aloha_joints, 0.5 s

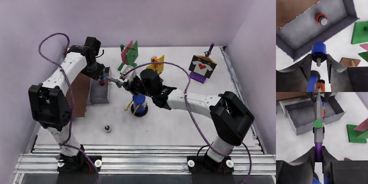R joints 48 98 63 18 -10 -19, 331 90 173, 50 81 -30, 86 -43 27, 13. L joints -12 104 95 -61 -15 -75, 409 233 151, 37 19 -91, 87 -42 27, 30. Camera -133 7 827, 54 2 -84, 1 -100 -3
[-0.204, 1.824, 1.658, -1.057, -0.262, -1.317, 0.34, 0.837, 1.715, 1.092, 0.313, -0.167, -0.338, 0.15]

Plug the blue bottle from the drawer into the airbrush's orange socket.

[-0.265, 1.811, 1.628, -1.063, -0.279, -1.375, 0.00, 0.837, 1.715, 1.092, 0.313, -0.167, -0.338, 0.00]
